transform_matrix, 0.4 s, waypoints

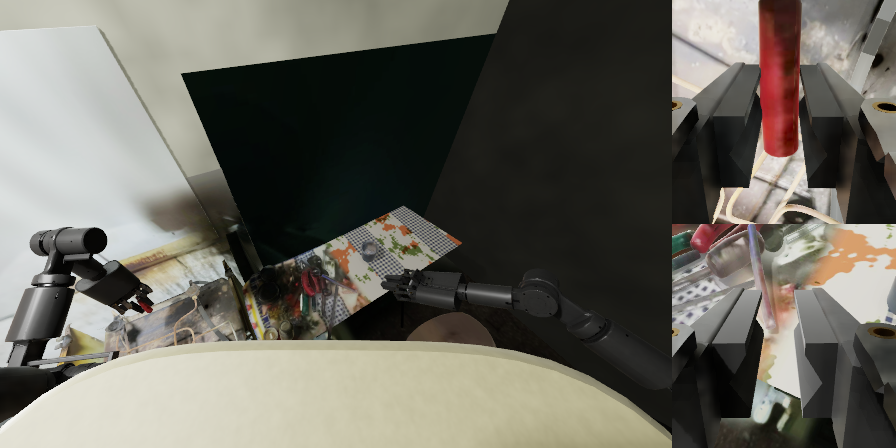R 459 -159 149, 44 69 -58, 85 -53 0, 14. L 430 626 45, 3 3 -100, 84 -55 1, 16. Base. Camera 115 -1 771, 68 0 -73, 0 -100 0
right matrix: 0.308 0.846 0.436 0.459 0.487 -0.534 0.691 -0.159 0.817 0.000 -0.576 0.149; gripper: 0.014
left matrix: 0.545 0.838 0.030 0.430 0.837 -0.546 0.031 0.626 0.043 0.008 -0.999 0.045; gripper: 0.016
base: 0.000 0.000 0.000

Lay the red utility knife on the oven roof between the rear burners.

right matrix: 0.308 0.846 0.436 0.459 0.487 -0.534 0.691 -0.159 0.817 -0.001 -0.576 0.148; gripper: 0.015
left matrix: 0.511 0.859 0.028 0.425 0.858 -0.512 0.033 0.647 0.043 0.007 -0.999 -0.088; gripper: 0.011
